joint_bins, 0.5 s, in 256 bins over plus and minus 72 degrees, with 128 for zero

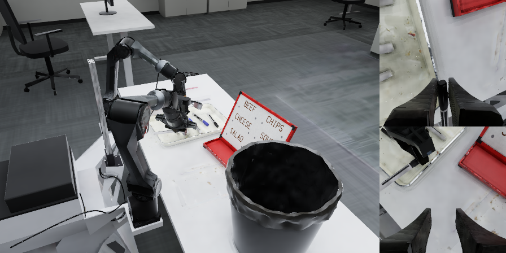R joints 48 74 -47 -3 37 5, 209 -63 165, 34 33 -88, 70 -71 0, 34. L joints -26 102 -62 -28 52 -5, 264 65 79, -10 -34 -93, -15 -92 36, 14. Camera -132 -993 840, 32 77 -55, 92 -38 -1

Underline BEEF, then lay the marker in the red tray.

128 128 128 128 128 128 85 126 123 133 116 113 83 0
